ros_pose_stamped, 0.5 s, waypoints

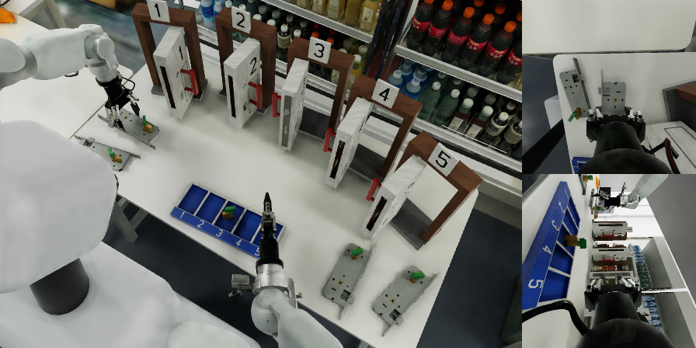R 456 -90 139, 85 52 0, 0 0 100, 32. L 520 448 42, -7 -21 -98, 100 -4 -7, 68. Camera -13 -343 1179, 44 25 -86, 50 -87 0
right_pose: {position: {x: 0.4561, y: -0.0896, z: 0.1393}, orientation: {x: 0.347, y: 0.616, z: 0.617, w: 0.344}}
right_gripper: {position: 0.0323}
left_pose: {position: {x: 0.5197, y: 0.4484, z: 0.0417}, orientation: {x: 0.713, y: 0.692, z: -0.099, w: 0.049}}
left_gripper: {position: 0.0680}

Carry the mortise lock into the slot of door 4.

right_pose: {position: {x: 0.4560, y: -0.0896, z: 0.1393}, orientation: {x: 0.347, y: 0.616, z: 0.618, w: 0.344}}
left_pose: {position: {x: 0.5195, y: 0.3907, z: 0.0998}, orientation: {x: 0.638, y: 0.756, z: -0.114, w: 0.088}}
left_gripper: {position: 0.0265}
